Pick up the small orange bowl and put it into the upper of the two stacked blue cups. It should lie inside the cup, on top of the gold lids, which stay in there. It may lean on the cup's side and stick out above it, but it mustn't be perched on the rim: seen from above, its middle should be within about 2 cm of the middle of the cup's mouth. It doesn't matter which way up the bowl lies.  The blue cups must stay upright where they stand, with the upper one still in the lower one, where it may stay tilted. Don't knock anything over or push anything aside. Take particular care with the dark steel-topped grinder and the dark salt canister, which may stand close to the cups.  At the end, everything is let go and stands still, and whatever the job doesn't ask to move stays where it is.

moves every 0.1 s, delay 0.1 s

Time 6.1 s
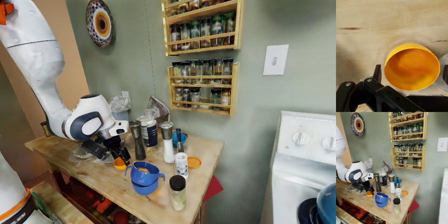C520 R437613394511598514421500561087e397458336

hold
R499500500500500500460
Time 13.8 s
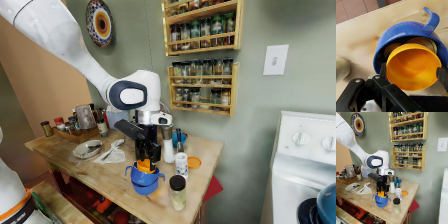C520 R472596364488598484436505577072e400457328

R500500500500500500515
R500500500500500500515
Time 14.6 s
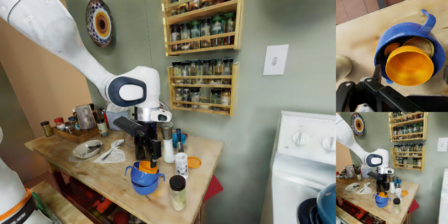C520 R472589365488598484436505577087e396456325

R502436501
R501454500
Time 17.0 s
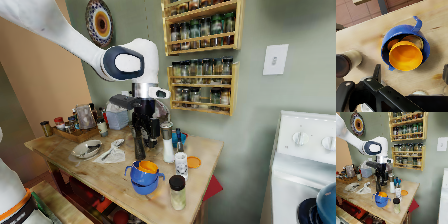C520 R473573365488598483436505577087e390455319

hold
hold
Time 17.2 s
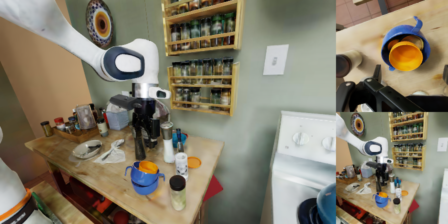C520 R473573365488598483436505577087e390455319

done
